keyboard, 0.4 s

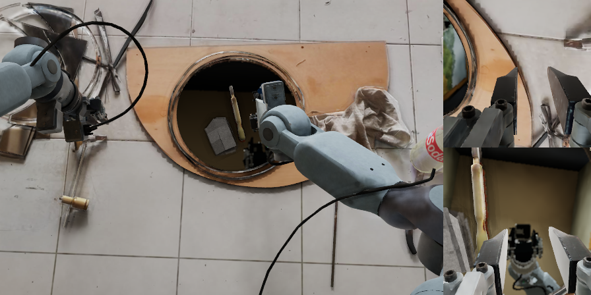R 105 1227 432, -5 91 40, 99 -1 16, 35. L -277 1145 388, 22 98 1, -97 22 -5, 24. Camera 1331, 0 96 28, 100 0 0

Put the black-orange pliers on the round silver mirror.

R> d88 r2 s63 e1 z15
